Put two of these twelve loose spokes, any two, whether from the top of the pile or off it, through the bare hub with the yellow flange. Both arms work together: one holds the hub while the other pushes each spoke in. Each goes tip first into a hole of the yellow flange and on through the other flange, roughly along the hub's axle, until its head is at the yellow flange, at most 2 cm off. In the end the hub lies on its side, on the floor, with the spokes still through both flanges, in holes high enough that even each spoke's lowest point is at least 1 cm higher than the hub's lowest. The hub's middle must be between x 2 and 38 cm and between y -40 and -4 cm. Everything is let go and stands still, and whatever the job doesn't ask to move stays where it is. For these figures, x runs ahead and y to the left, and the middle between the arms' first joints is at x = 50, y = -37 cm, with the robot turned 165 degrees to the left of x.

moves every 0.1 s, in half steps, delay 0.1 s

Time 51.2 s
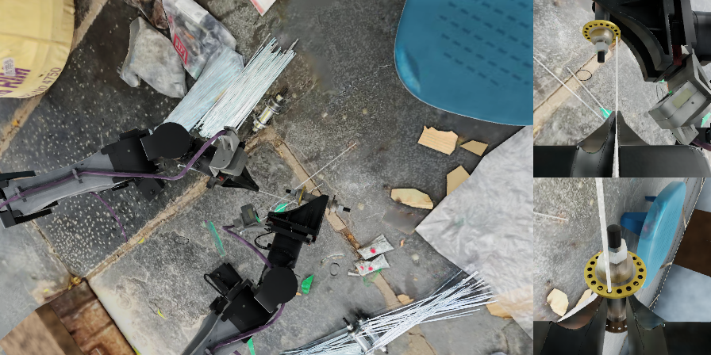C615 R471648208516551584514414550017 L441641210580539455484440421002

R469498507
R478500504
R480500503
R484500502499502498490
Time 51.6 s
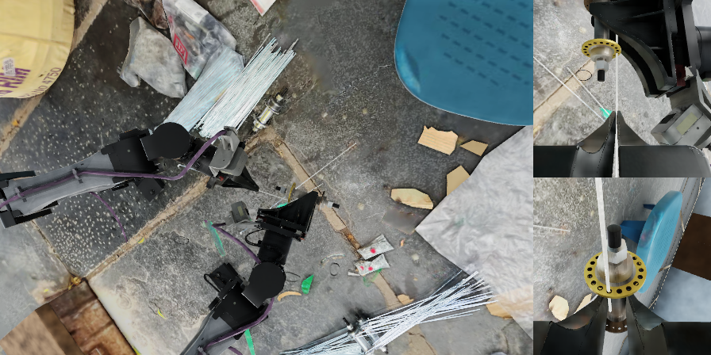C615 R466647209515551585513414550017 L441641210580539455484440421002

R482500503
R484500502
R490502501
R492502500
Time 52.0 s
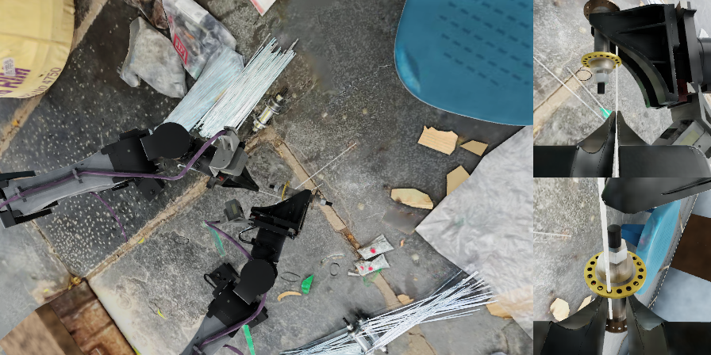C615 R462647210515551585512414550017 L441641210580539455484440421002

R490500503
R488500503
R490500503
hold
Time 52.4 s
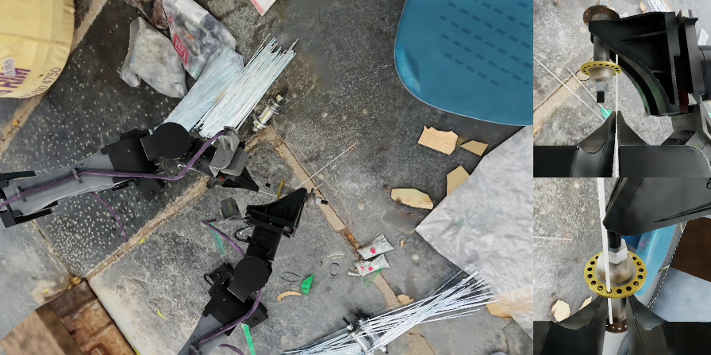C615 R460647211515551585512414550017 L441641210580539455484440421002

hold
R504502499
R504502499
hold
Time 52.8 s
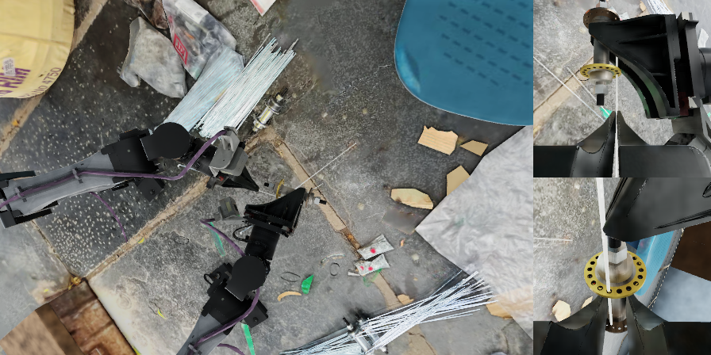C615 R460647211516551585512414550017 L441641210580539455484440421002

hold
R494502502
R488502501
R482502503
R482500503
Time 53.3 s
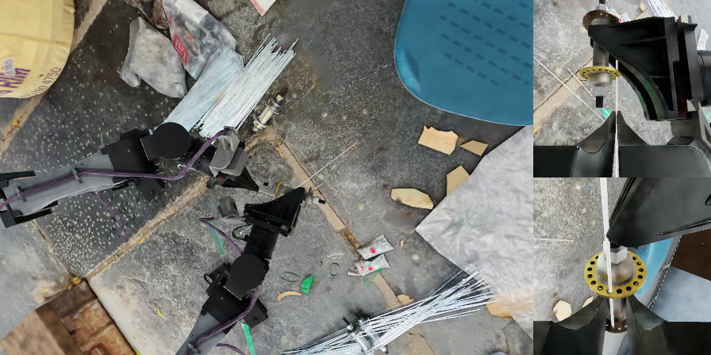C615 R459647211516551584512414550017 L441641210580539455485440421002

R482498503
R486500502
R492500502
hold
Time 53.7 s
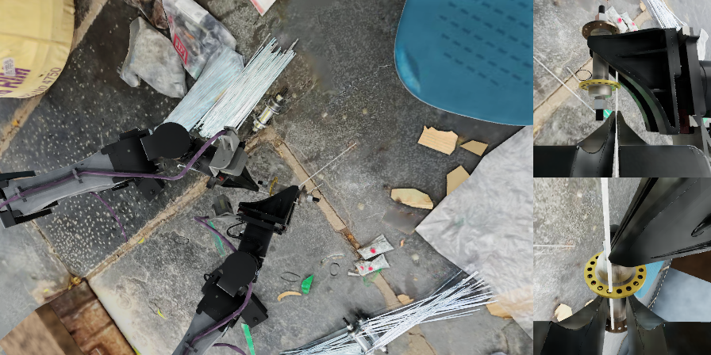C615 R456647211516551584512414550017 L441641210580539455485440421002

hold
hold
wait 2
R488498503
R478498504
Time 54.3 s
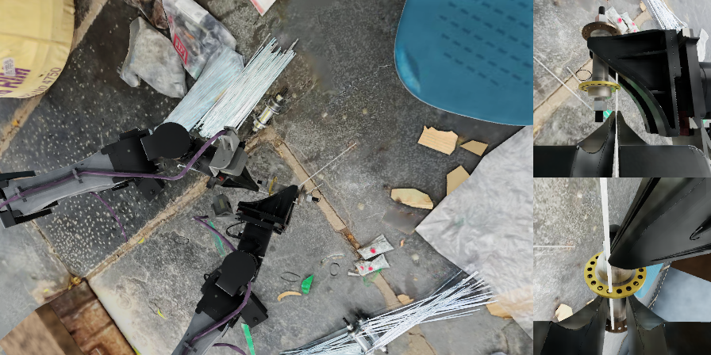C615 R456647212516551584512414550017 L441641210580539455485440421002

R482498503
R492498500
L500498500500500500514
L498500501500500500510
